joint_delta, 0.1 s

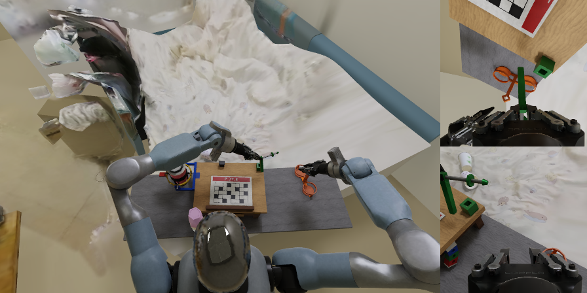R joints -49 -38 3 107 97 -22 -35, 447 -398 277, 50 35 -79, 52 -85 -5, 31. L joints -55 -70 79 -83 61 -40 -20, 487 -201 315, -1 -77 -64, 89 29 -36, 12. Camera -92 0 1296, 56 -2 -83, -5 -100 -2

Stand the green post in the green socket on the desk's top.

R574488355566537565599501 L458439547586663545315488
